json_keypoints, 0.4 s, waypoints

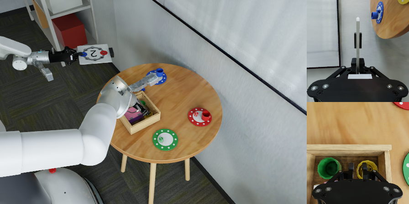R 575 0 39, 55 2 -84, 4 -100 0, 14. L 426 375 149, 96 -25 -9, -9 2 -100, 4. Camera 223 -614 911, 35 56 -75, 86 -51 2
{"right": {"points": [509.4, -2.2, 139.5, 574.3, 17.3, 39.1, 575.8, -16.6, 39.2]}, "left": {"points": [310.4, 405.1, 160.4, 425.0, 375.5, 137.1, 427.2, 375.0, 161.0]}}

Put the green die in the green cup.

{"right": {"points": [505.5, -4.6, 178.2, 573.2, 20.9, 77.5, 569.3, -41.0, 78.3]}, "left": {"points": [310.2, 405.4, 159.3, 424.8, 375.0, 138.2, 426.6, 374.6, 158.1]}}
